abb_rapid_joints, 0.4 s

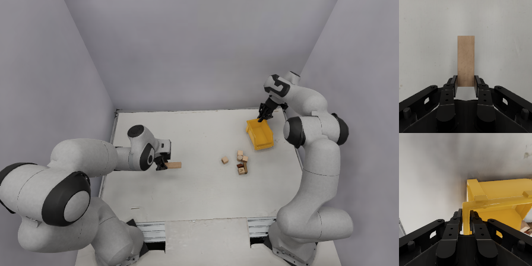R joints -54 47 -3 -80 25 108 16, 662 -364 76, -23 40 -89, -97 -20 16, 11. L joints 10 -14 27 -164 -14 156 36, 344 204 131, 2 -23 -97, -100 0 -2, 28. Camera -151 49 1168, 55 -2 -84, -3 -100 1
T_ROB_R: MoveAbsJ [-53.8,47.1,-3.3,-79.8,25.5,107.6,16.5], vmax, fine, tool0;
T_ROB_R: g_MoveTo 11.3;
T_ROB_L: MoveAbsJ [10.4,-14.1,26.5,-163.6,-13.8,156.0,36.2], vmax, fine, tool0;
T_ROB_L: g_MoveTo 28.3;

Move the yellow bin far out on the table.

T_ROB_R: MoveAbsJ [-53.7,47.1,-3.4,-79.7,25.4,107.9,16.4], vmax, fine, tool0;
T_ROB_R: g_MoveTo 0.0;
T_ROB_L: g_MoveTo 0.1;
